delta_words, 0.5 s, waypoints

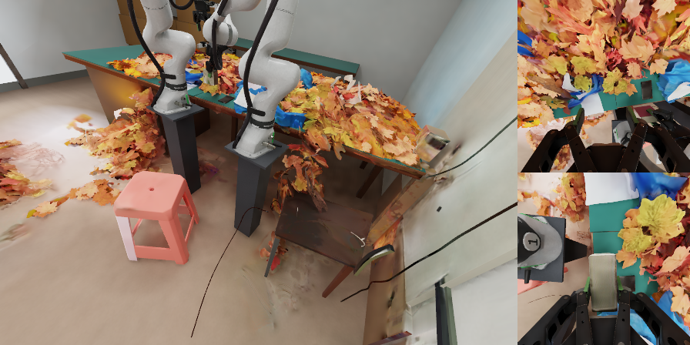R -257 385 1362, -23 96 13, 44 -2 90, 42. L -347 191 1607, 7 99 9, 83 -1 -56, 77. Camera 832, 8 65 75, 99 -12 0

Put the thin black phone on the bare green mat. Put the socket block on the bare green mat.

R left 9 down 85 away 13 tipleft 2 close 40 L left 11 up 1 away 2 tipnear 1 tipleft 1 open 1
